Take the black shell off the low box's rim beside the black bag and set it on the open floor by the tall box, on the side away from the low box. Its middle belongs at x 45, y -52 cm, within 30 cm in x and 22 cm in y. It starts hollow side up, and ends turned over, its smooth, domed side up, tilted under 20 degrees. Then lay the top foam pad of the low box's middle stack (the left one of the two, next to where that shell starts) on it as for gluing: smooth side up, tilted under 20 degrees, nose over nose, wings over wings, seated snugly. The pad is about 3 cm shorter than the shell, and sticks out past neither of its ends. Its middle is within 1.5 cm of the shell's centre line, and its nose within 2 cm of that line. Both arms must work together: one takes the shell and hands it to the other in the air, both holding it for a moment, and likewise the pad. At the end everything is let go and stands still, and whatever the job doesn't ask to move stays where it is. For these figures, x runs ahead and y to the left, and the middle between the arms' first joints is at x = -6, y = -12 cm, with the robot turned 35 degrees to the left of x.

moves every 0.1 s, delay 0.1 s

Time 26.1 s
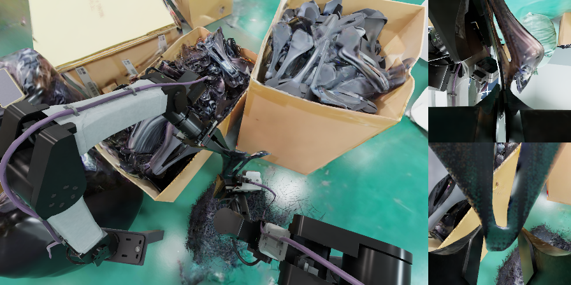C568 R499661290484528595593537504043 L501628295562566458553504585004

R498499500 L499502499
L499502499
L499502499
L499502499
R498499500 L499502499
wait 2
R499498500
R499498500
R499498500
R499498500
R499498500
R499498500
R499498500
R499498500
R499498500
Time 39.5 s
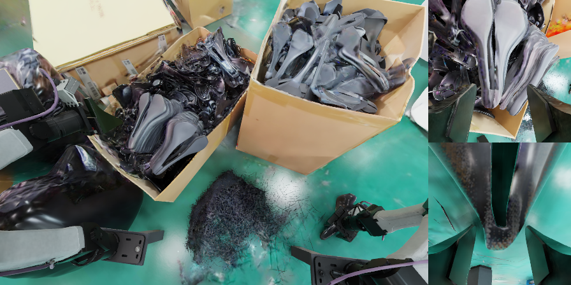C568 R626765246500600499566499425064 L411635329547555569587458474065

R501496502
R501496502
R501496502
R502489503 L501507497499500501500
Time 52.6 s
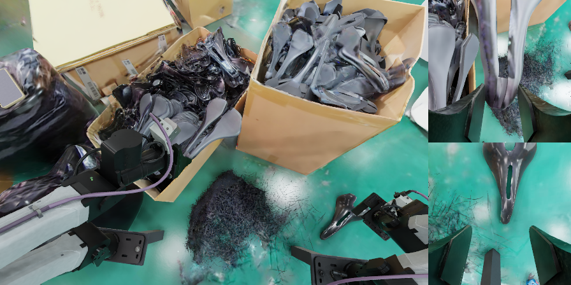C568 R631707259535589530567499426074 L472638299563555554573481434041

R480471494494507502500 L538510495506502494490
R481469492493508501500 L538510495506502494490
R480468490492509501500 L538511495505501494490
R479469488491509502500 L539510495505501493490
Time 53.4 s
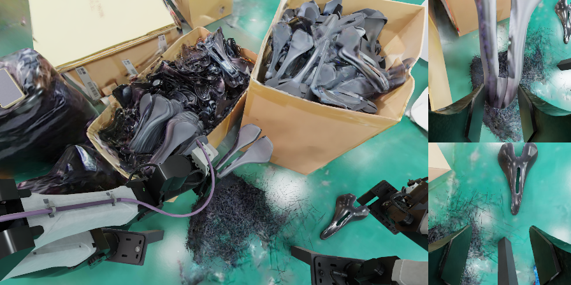C568 R622680266540586532564498423074 L493654288570556544563482425041

R473475477486510504500 L548501500507501488490
R474474478486510503500 L549502500506500488490
R476472482487510502500 L548504498505500488490
R479469485488511500500 L546506497505500488490
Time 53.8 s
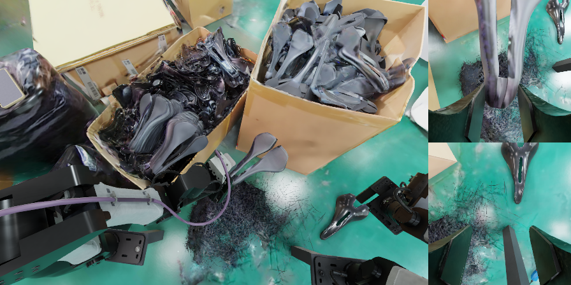C568 R614670266539588528562497422074 L504661284573554541558481421041

R478470485488511499500 L545508497505500487490
R476471484488511499500 L544510496504500487490
R475474484488512498500 L543511495504499487490
R475474485489512497500 L542511494503499487490
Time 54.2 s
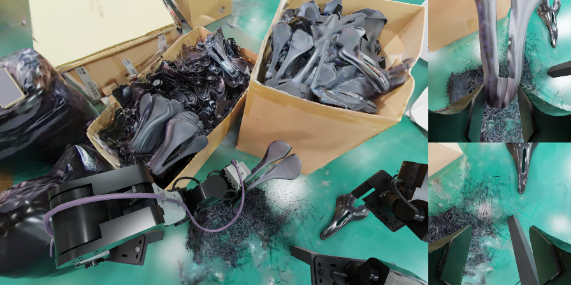C568 R605660267539589524560495421074 L516669281577550539554480418041

R475476487490512496500 L541512493503499486490
R476477489491513494500 L539515493503499486490
R477481490492513493500 L537516492503499486490
R478484490492513493500 L536516491502499487490
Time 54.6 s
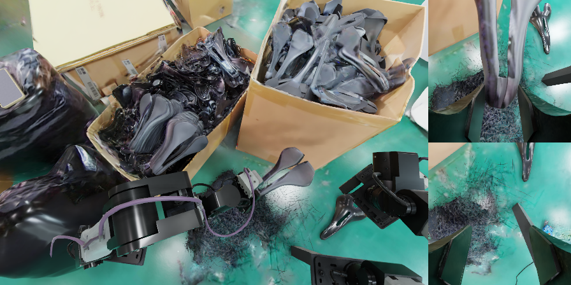C568 R593653269538590520558494419074 L527677277582544537550478416041

R480491490491513492500 L537511489502500487490
R482495491492513491500 L538507488502500488490
R483499493493512491500 L539502485502500490490
R485501495494512490500 L540500484502500492490
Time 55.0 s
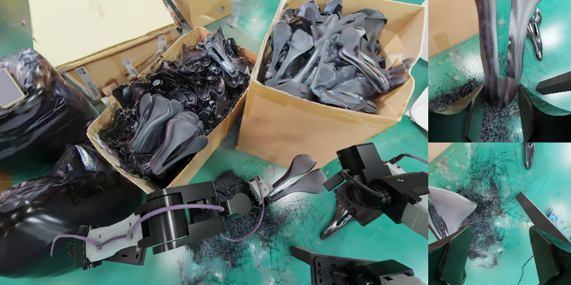C568 R582652269539591514554490416074 L538683273586538535546475414041

R489503496495511490500 L539501483502499494490
R493503497495509490500 L533507484502499497490
R500501496496507491500 L520513488
R503500496496506491500 L513517490
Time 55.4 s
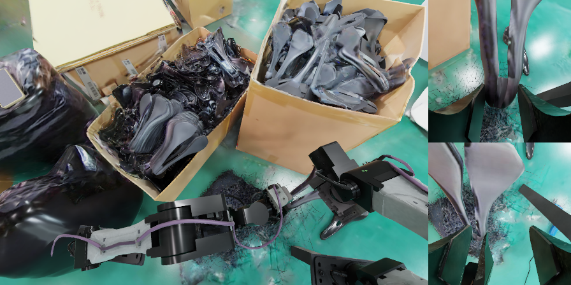C568 R574655269541591509548487413074 L553679268590529533540474412040

R504500496496505491500 L510517493500498503490
R505500496495503491500 L511516493
R506500495495502491500 L509515493
R507498495496502491500 L505515494
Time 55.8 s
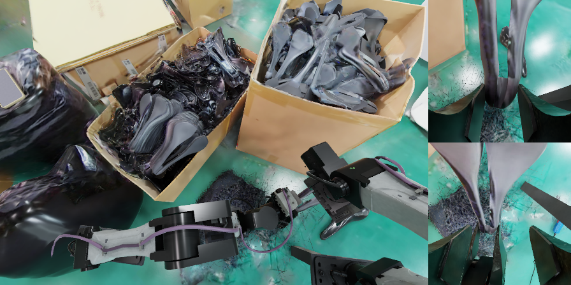C568 R572656270542590507545486412074 L558680266590530532540475412040

R507498496496502491500 L503515494500498501490
R507498496496502492500 L504514494
R507499497495501492500 L505513494
R506499496495501492500 L506512494501499500490
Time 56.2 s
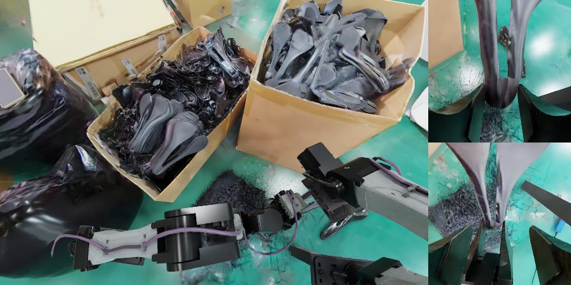C568 R571657269543590507543486411074 L560681264590530532540476412040

R505499497495501492500 L505512494
R506498496496501492500 L502513496
R508497496496501492500 L500513497
R509497496496501492500 L498513497
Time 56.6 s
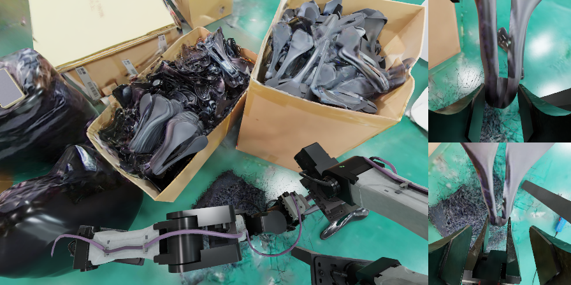C568 R570658270543590506543485411074 L563681263590530532539476411040

R509497495496500492500 L498512497
R509497495495500492500 L498511498
R509497495495500492500 L498511498
R510497496495500492500 L498511498
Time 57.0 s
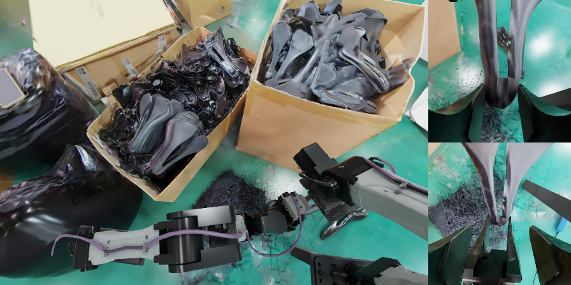C568 R569658270543590506543486411074 L563682263590530532539476411040

R510496496496500492500 L498511498
R510496496496500492500 L498511498
R510496496496500492500 L498509498
R510496496496500492500 L500504499
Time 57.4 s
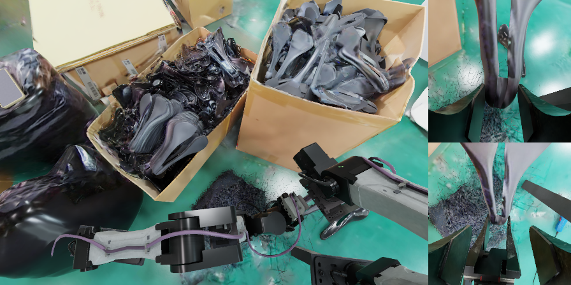C568 R569658270543590506543485411074 L562684263589532532540477411040

R510496496496500492500 L503497500
R510496496496500492500 L504493501500499497490
R510496495496500493500 L504493501500499497490
R509497493496500494500 L503494500
